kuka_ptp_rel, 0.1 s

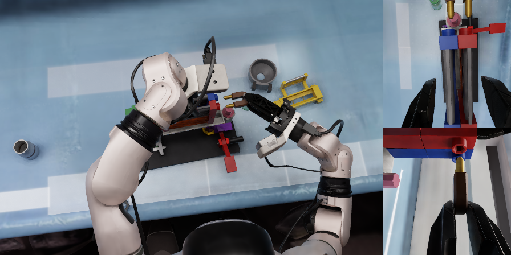R joints -27 -34 -12 11 -37 -55 27, 347 -107 217, 63 78 0, 1 0 100, 12. L joints -121 28 -92 41 -41 47 -82, 341 14 246, 3 -25 -97, -100 -10 -1, 47. Camera 86 37 952, 28 -3 -96, -10 -100 0

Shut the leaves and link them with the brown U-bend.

R: PTP_REL {A1 -0.07, A2 -0.01, A3 0.16, A4 -0.21, A5 0.08, A6 0.33, A7 0.12}
R: GRIP(0.0)
L: GRIP(48.2)
